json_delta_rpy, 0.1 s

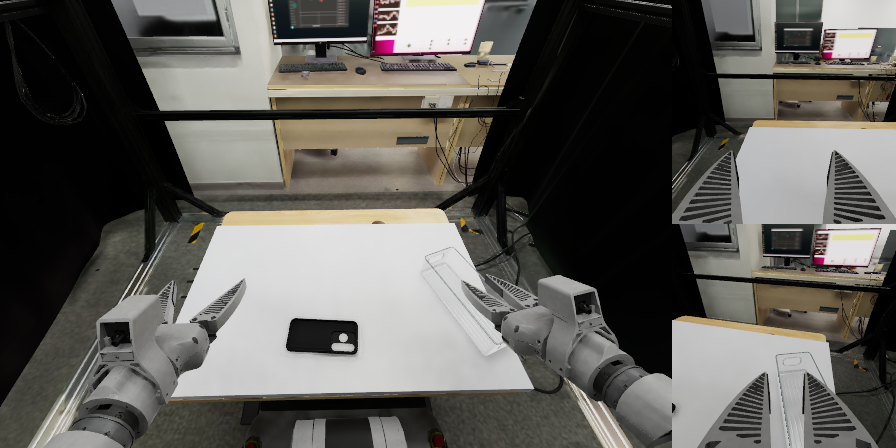R 348 -275 165, 86 15 -48, 19 -98 4, 45. L 335 256 206, 92 -1 -38, 0 -100 2, 119. Base. Camera 50 27 641, 71 -2 -70, -3 -100 0

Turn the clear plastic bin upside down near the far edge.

{"right": {"position": {"x": 1.0, "y": -1.2, "z": -8.3}, "rotation": {"roll": -0.1, "pitch": 1.2, "yaw": 1.5}}}
